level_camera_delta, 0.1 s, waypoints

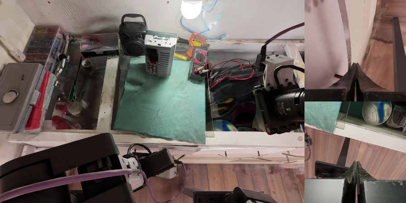R 254 395 121, -9 94 32, 97 1 26, 0. L -50 686 65, 13 95 29, -3 30 -95, 0. Camera 568, 0 91 41, 100 0 0

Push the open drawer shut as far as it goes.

R500499501500500501500 L518496510504500493500
